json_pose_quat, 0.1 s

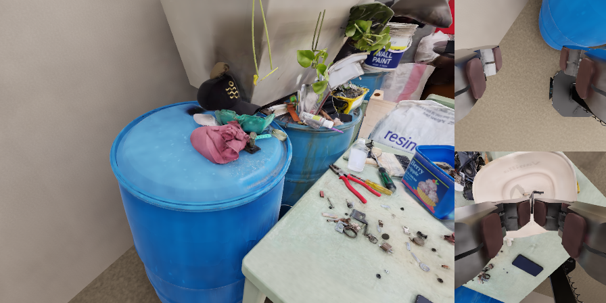R 134 -778 232, 0 -1 -100, -98 18 -1, 18. L 267 511 272, 30 -2 -96, 0 -100 2, 102. Base. Camera 56 -1 578, 83 0 -56, 0 -100 0
{"right": {"position": [0.134, -0.778, 0.232], "rotation": [0.000, 0.639, -0.770, 0.004], "gripper": 0.018}, "left": {"position": [0.267, 0.511, 0.272], "rotation": [0.008, 0.989, 0.003, 0.150], "gripper": 0.102}, "base": [0.000, 0.000, 0.000]}

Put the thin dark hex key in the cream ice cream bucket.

{"right": {"position": [0.145, -0.786, 0.199], "rotation": [0.008, 0.640, -0.769, 0.011]}}
